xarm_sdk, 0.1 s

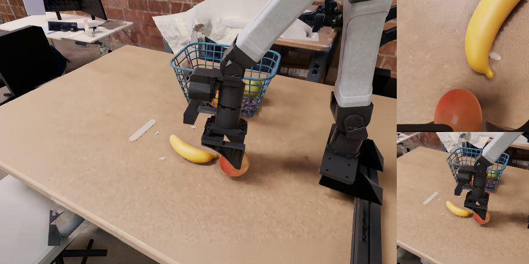R 218 102 56, 0 16 -99, 32 -94 -15, 74. Camera 68 552 515, 40 -66 -63, -86 -50 -2
arm.set_servo_cartesian([218.0, 101.9, 55.7, -171.3, -3.2, 18.4])
arm.set_gripper_position(850)

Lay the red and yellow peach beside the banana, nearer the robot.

arm.set_servo_cartesian([219.3, 96.2, 97.1, -170.7, -3.5, 18.4])
